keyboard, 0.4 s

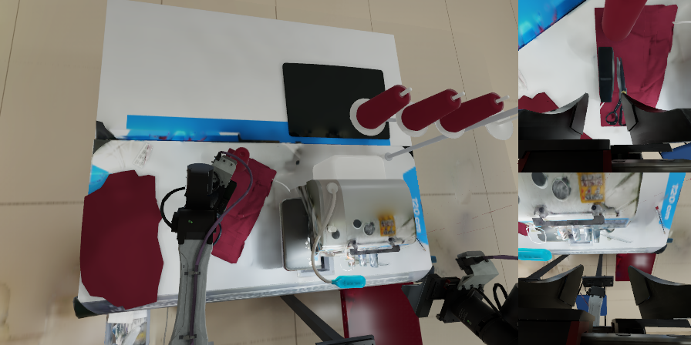R 511 541 -152, 1 88 47, 100 -1 1, 87. L 5 751 90, 23 84 49, 91 -1 -42, 64. Camera 852, 20 96 20, 98 -20 0

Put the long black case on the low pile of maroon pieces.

L> d4 f44 w8 q1 j1 x5
